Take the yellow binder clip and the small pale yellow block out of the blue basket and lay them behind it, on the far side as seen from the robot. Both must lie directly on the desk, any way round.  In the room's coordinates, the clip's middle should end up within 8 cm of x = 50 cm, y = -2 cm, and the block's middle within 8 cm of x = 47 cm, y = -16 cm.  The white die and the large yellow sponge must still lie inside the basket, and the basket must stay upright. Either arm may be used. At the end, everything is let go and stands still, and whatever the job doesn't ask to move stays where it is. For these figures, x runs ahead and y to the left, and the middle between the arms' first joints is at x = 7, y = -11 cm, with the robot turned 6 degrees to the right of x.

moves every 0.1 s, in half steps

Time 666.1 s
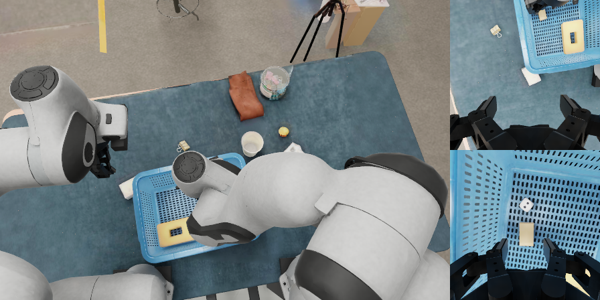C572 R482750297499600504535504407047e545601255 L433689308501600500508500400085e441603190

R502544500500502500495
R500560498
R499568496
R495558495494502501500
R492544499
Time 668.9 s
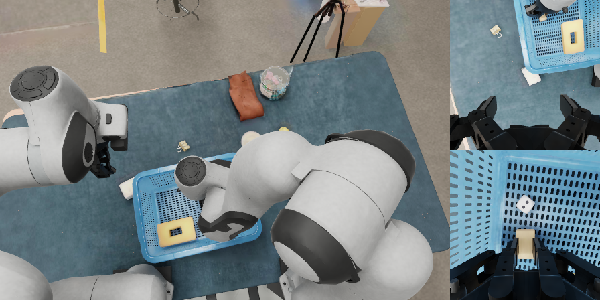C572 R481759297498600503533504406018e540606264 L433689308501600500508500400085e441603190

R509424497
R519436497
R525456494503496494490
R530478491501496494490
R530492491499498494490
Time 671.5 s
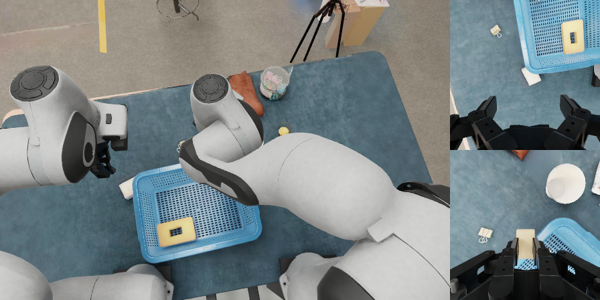C572 R496726330500600502583501444018e552599247 L433689308501600500508500400085e441603190

R504680586494456497490
R492688562496472499490
R484682546498484502490
R482640538500492502490
R481602531
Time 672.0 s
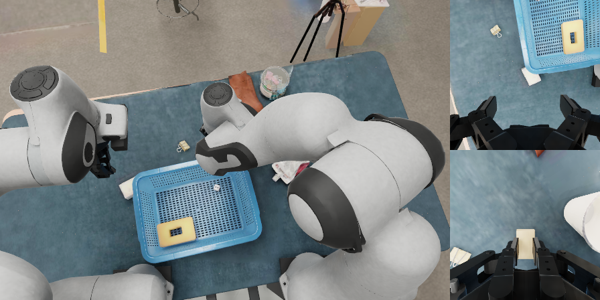C572 R498752336501600498591499458018e549608273 L433689308501600500508500400085e441603190

R479564529
R480540525506502499490
R480526523508502499490
R484520522508502499490
R487520520506502499490
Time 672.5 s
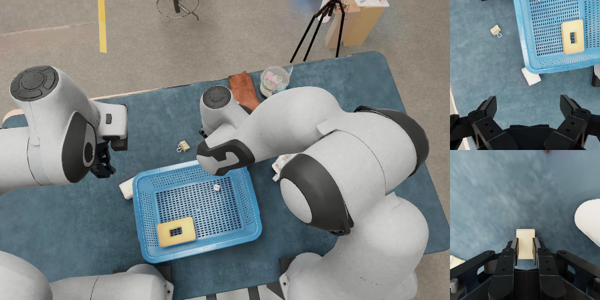C572 R497759337500600498591499459018e547612278 L433689308501600500508500400085e441603190

R489520518506502499490
R489520518506502499490
R489520518506502499490
R489520518506504499490
R490518514
R492514509502502500523
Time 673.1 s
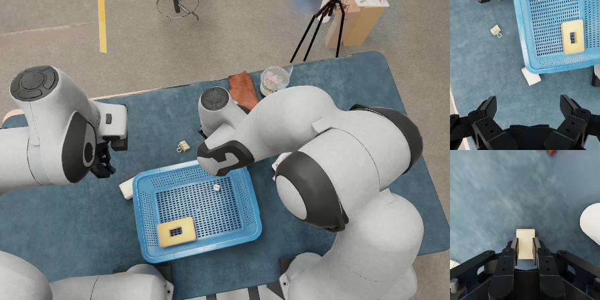C572 R496761339501600500591499458018e546613280 L433689308501600500508500400085e441603190

R495508505502502500523
R499500504500500500523
R500496502500500500515
R502494500500500500507
R502496498
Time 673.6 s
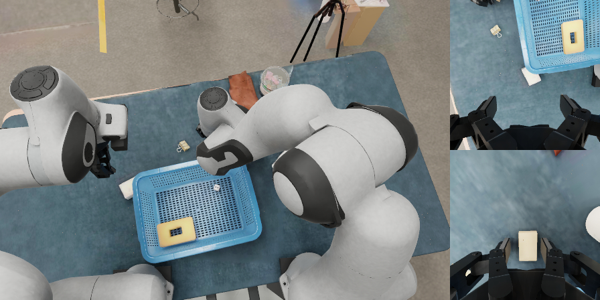C572 R495762340500600500591500458041e545614281 L433689308501600500508500400085e441603190

R503496496
R503496496
R503496496
R503496496
R503496496
R503496496
R503496496
R503496496
R503496496
R503496496
R503498494
R503498494
R503500494
R503500496
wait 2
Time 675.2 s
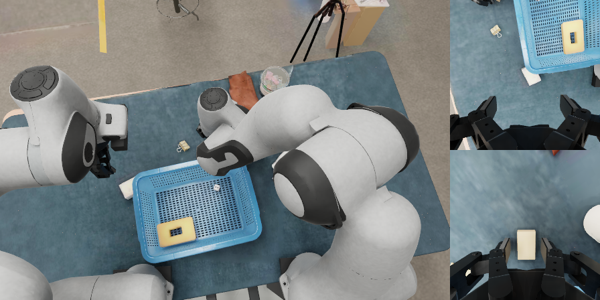C572 R495761339501600500591500458041e545613280 L433689308501600500508500400085e441603190

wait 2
R500480500
R500460500
R506420501
R510386502
R520360501502498500540
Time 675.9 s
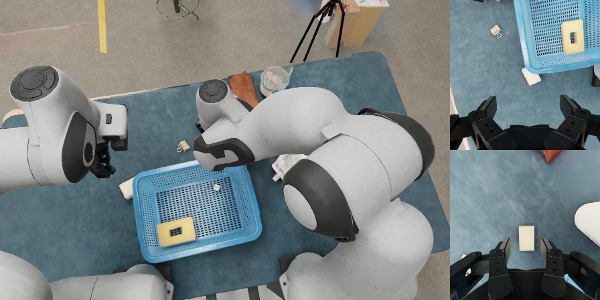C572 R496751340501600499590499456043e548609274 L433689308501600500508500400085e441603190

R528346501502498500540
R535352498502496500540
R535364496502496500532
R527394494502496500524
R519420495500496502515
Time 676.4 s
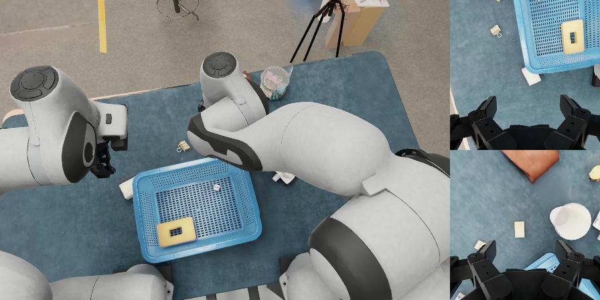C572 R500727341501600501590499456078e553600256 L433689308501600500508500400085e441603190

R509456495500496502507
R502482498
hold
R498504500
R496504501
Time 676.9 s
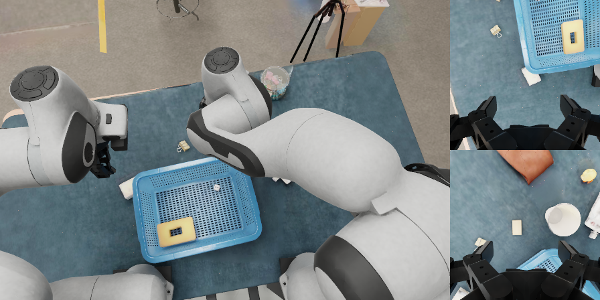C572 R502721340502600501590499457085e554599251 L433689308501600500508500400085e441603190

R495502503
R495502503
R497502506
R497502506
R497502506
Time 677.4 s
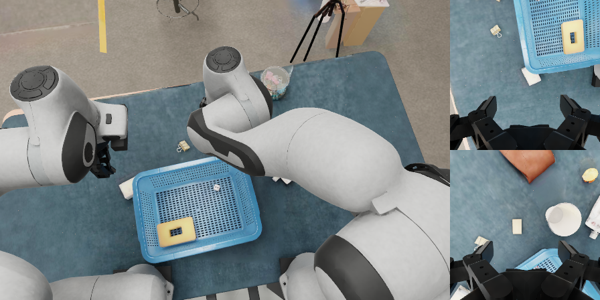C572 R502721340501600500591499458085e554599251 L433689308501600500508500400085e441603190

R495502505
R495502503
R495502503
R495502503
R495502503
R495502503
R497502504
R497500504
hold
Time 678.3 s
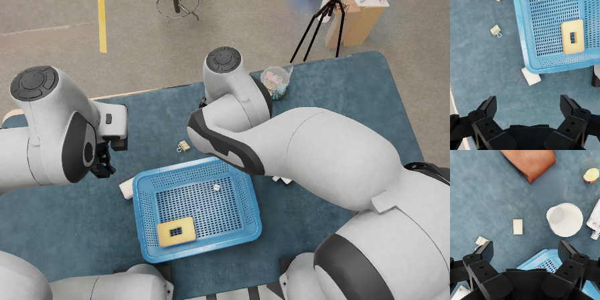C572 R502721340501600500591500458085e554599251 L433689308501600500508500400085e441603190

hold
hold
hold
hold
hold
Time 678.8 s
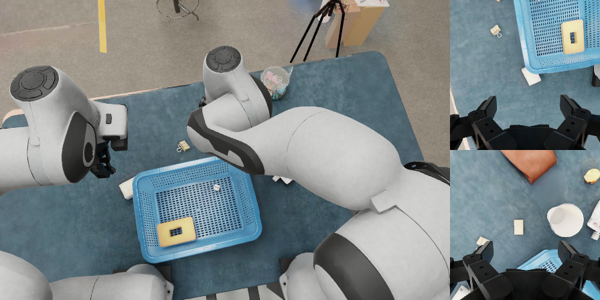C572 R502721340500600501591500458085e553599252 L433689308501600500508500400085e441603190

done
